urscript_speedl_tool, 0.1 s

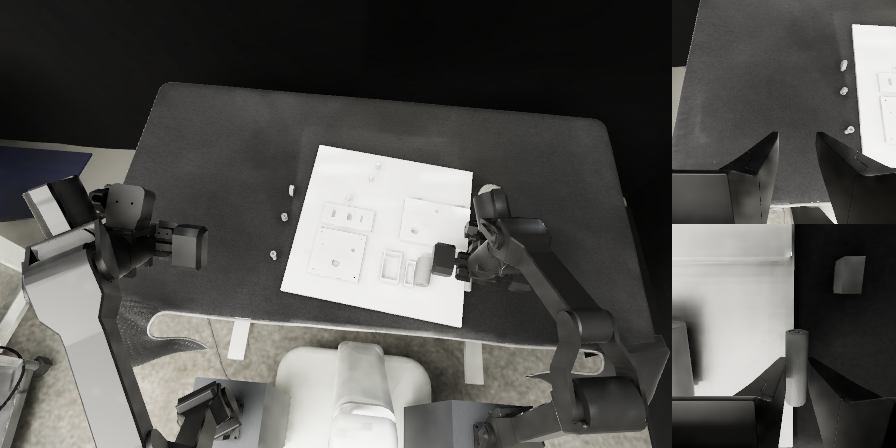R 291 813 266, 1 100 6, 98 0 -21, 12. L -261 592 270, 9 77 63, 99 -1 -13, 25. Camera 854, 1 90 43, 100 -2 0

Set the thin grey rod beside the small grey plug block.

speedl(in_tool([0.001, 0.058, 0.051, 0.00, 0.00, 0.00]), a=5) # right
rq_move(239) # right
speedl(in_tool([0.000, 0.000, 0.000, 0.00, 0.00, 0.00]), a=5) # left
rq_move(182) # left
